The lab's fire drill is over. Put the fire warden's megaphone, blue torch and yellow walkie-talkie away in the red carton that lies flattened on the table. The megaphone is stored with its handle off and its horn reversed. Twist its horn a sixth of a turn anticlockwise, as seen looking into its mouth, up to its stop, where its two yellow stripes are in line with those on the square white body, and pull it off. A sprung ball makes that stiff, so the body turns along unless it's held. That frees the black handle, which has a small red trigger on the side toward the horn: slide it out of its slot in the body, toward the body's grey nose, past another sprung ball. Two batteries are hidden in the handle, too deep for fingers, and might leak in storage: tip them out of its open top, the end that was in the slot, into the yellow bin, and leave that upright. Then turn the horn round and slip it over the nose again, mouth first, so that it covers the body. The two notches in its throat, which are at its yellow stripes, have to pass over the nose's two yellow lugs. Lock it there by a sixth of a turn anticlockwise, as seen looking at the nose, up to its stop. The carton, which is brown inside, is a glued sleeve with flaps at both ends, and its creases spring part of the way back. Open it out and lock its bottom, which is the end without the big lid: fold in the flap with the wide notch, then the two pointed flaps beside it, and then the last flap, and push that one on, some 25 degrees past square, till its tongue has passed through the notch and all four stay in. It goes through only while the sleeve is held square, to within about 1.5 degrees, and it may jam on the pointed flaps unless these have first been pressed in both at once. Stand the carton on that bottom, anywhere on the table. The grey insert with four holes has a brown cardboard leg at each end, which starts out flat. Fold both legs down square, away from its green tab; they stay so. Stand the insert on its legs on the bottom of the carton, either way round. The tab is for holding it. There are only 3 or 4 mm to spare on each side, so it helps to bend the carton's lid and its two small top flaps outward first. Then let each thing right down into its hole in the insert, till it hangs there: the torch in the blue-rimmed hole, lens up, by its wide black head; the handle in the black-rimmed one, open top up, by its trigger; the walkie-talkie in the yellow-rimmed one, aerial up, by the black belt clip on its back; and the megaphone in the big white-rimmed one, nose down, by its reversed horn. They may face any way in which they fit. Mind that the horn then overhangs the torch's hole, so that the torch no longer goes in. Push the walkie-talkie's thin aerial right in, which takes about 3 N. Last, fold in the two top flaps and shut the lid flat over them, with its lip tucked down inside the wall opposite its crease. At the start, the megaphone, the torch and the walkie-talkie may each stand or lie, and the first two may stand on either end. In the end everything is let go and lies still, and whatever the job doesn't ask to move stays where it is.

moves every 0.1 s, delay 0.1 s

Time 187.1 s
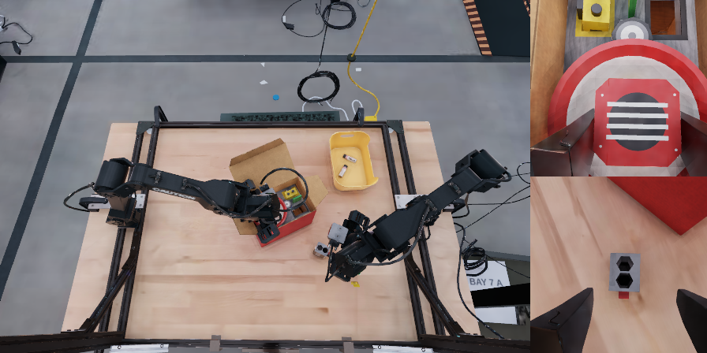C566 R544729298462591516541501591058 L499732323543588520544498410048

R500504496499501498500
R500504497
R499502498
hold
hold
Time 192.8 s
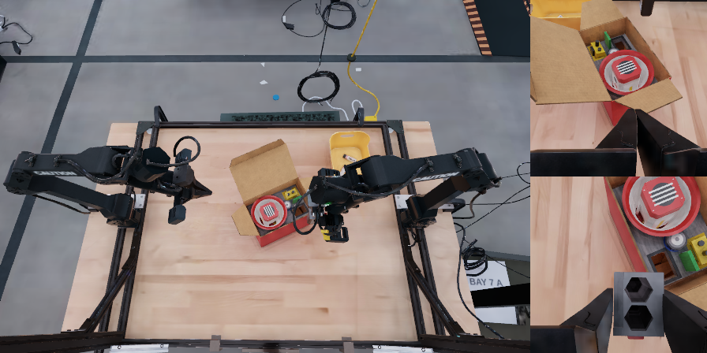C566 R529703314462592498494500600031 L462692324576565501501499400000

R489502519501481500490
R488512519501481500490
R489521517501484500490
R491521513501487500490
R493519510501490500490
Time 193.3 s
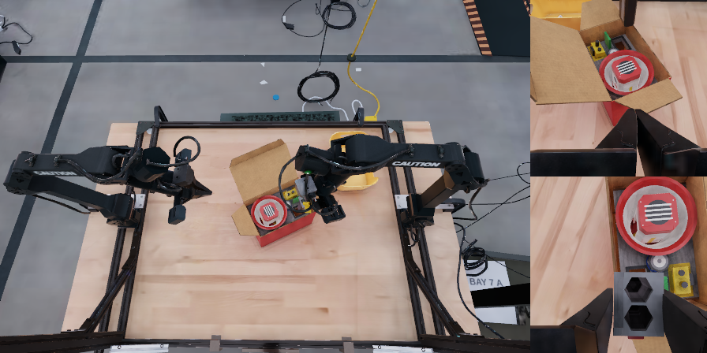C566 R523707323465593487465500594031 L462692324576564501501499400000

R496512507500494500490
R498511504
R499511501500499500490
R499512501
R499509501
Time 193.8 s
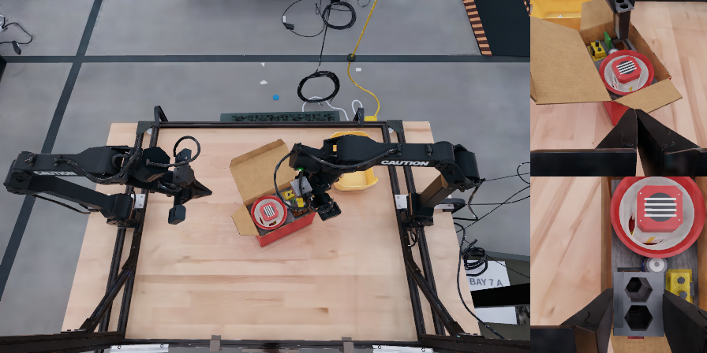C566 R522713325466593484458500591031 L462692324576564501501499400000

R500507501
R500505501
R500505501
R500504500
R500504501
